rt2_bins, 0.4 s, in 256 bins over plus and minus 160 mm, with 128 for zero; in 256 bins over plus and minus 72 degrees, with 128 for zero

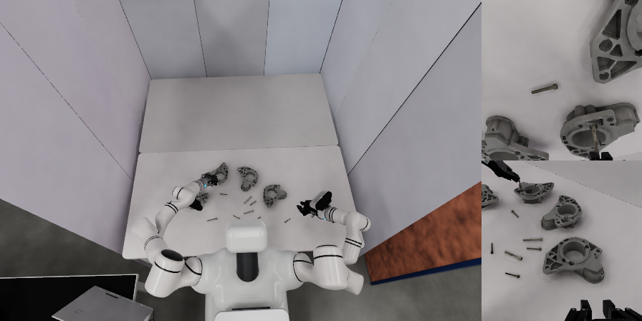R 321 -272 144, 48 47 -74, 67 -74 -4, 20. L 510 148 88, 59 -33 -74, 49 87 0, 8. Camera -110 17 1386, 48 -1 -88, -3 -100 -1

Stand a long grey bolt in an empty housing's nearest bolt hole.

0 128 128 128 128 128 128 175 128 128 127 128 128 128 255
